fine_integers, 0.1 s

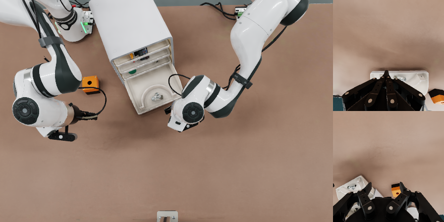R 578 -334 190, -27 2 -96, -10 -100 0, 90. L 490 49 72, -41 -15 -90, 38 -92 -2, 0. Camera 865 30 1038, -34 -2 -94, 0 100 -2
57752,-33415,19049,-30968,1498,4349,8980,49043,4896,7207,29359,5906,-6869,48

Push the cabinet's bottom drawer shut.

57761,-33428,19052,-30974,1496,4346,8975,48884,3348,3994,28479,5656,-8673,29
